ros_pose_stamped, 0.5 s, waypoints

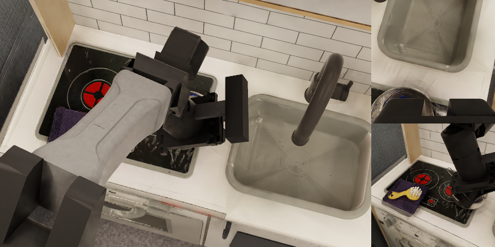R 348 -88 100, 9 -40 -91, -97 -24 1, 4. Camera 84 -164 916, 34 10 -93, 27 -96 0
pose: {position: {x: 0.3479, y: -0.0877, z: 0.0998}, orientation: {x: 0.771, y: -0.602, z: 0.160, w: 0.134}}
gripper: {position: 0.0037}

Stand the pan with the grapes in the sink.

pose: {position: {x: 0.2875, y: -0.2267, z: 0.1191}, orientation: {x: 0.852, y: -0.478, z: 0.189, w: 0.100}}
gripper: {position: 0.0000}
